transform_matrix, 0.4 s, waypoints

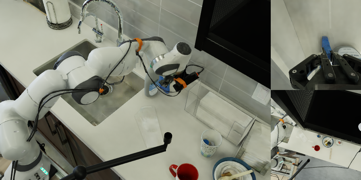R 727 -220 58, 12 24 -96, -97 24 -7, 8. Camera -153 -737 1203, 49 42 -76, 64 -77 0
matrix: -0.213 -0.969 0.124 0.727 -0.942 0.238 0.238 -0.220 -0.260 -0.066 -0.963 0.058; gripper: 0.008

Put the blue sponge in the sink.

matrix: -0.215 -0.969 0.122 0.725 -0.941 0.239 0.238 -0.229 -0.260 -0.064 -0.964 0.196; gripper: 0.000
